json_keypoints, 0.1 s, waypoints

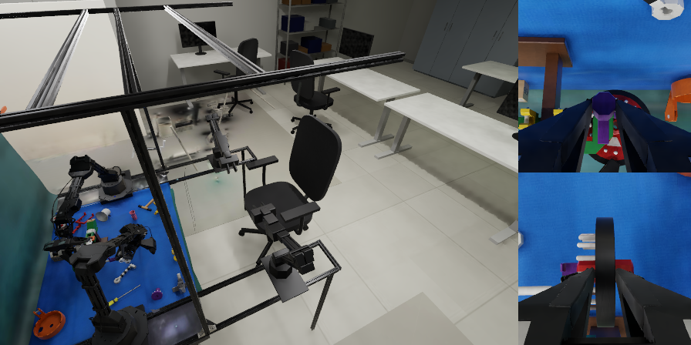R 133 135 156, 6 50 -86, 99 -11 1, 14. L -18 138 108, 71 -7 -70, 9 100 -1, 15. Camera -346 1033 1182, -32 -70 -63, -91 42 0
{"right": {"points": [125.5, 74.4, 259.4, 116.1, 136.4, 155.6, 149.8, 132.8, 156.0]}, "left": {"points": [-103.3, 146.4, 192.3, -16.5, 155.2, 108.0, -19.8, 120.3, 108.3]}}

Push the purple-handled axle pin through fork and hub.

{"right": {"points": [125.6, 65.3, 257.8, 122.4, 126.0, 153.8, 142.3, 124.0, 154.0]}, "left": {"points": [-103.0, 146.6, 192.7, -16.9, 147.9, 108.4, -18.9, 127.8, 108.6]}}
